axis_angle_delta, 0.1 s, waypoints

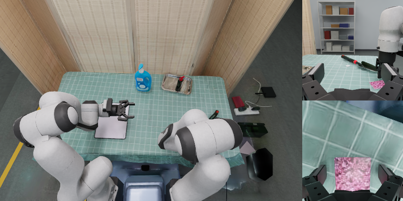R 302 -213 16, 1 0 -100, -33 94 0, 78. L 440 87 214, 5 -100 1, -100 -5 0, 85. Camera -86 -21 1189, 53 0 -85, 3 -100 2

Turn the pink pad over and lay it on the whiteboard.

right position: 0.4 0.2 -0.3; rotation: 0.79 0.57 0.24 0.3; gripper: 7.8
left position: 0.0 0.0 0.0; rotation: 0.51 0.86 0.05 0.3
